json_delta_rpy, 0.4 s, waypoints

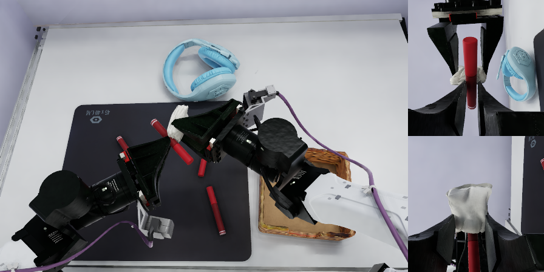R 286 52 218, 60 80 -6, -5 -4 -100, 37. L 248 77 216, 50 -87 -3, -3 2 -100, 13. Camera 10 -17 737, 44 5 -89, 2 -100 -4

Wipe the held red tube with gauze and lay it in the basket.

{"right": {"position": {"x": -44.6, "y": -39.6, "z": 0.3}, "rotation": {"roll": -0.1, "pitch": 0.0, "yaw": 0.5}, "grip": 0.00}, "left": {"position": {"x": 0.6, "y": 0.9, "z": 2.0}, "rotation": {"roll": -0.5, "pitch": -0.7, "yaw": 1.2}, "grip": 0.00}}
